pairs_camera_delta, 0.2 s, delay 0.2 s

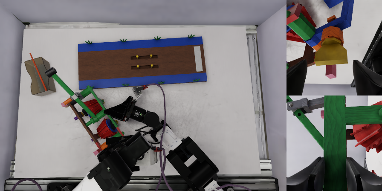R -143 64 736, -92 -38 -2, -10 20 98, 28. L -100 202 645, 1 14 99, 11 98 -14, 57. Camera 841, 1 -13 -99

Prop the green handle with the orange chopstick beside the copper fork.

R: position x=+0 y=+0 z=-1 rotation rx=+0.3 ry=+0.2 rz=+0.0 grip=+15 | L: position x=-63 y=-43 z=-28 rotation rx=+5.9 ry=+3.0 rz=-24.0 grip=+1
